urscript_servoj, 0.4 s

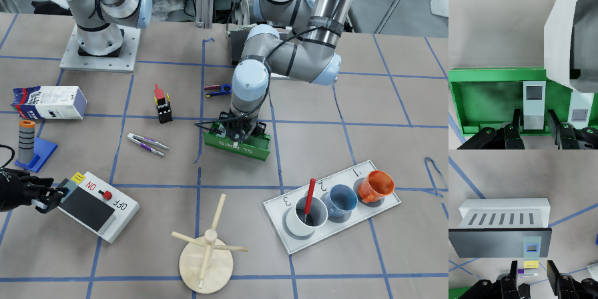R joints 78 -54 67 -77 -80 17, 622 -319 151, -43 27 -86, -52 -86 -1, 41. L joints -107 -108 -120 -53 91 0, 379 121 22, -19 6 -98, -30 -95 0, 37. Camera 881 -1 772, -51 8 -86, 2 100 8
servoj([1.3690, -0.9379, 1.1757, -1.3353, -1.3967, 0.2985]) # right
rq_move(137) # right
servoj([-1.8638, -1.8764, -2.0995, -0.9213, 1.5821, 0.0077]) # left
rq_move(148) # left

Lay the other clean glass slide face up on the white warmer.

rq_move(138) # right
servoj([-1.8627, -1.8823, -2.0978, -0.9217, 1.5803, 0.0076]) # left
rq_move(158) # left
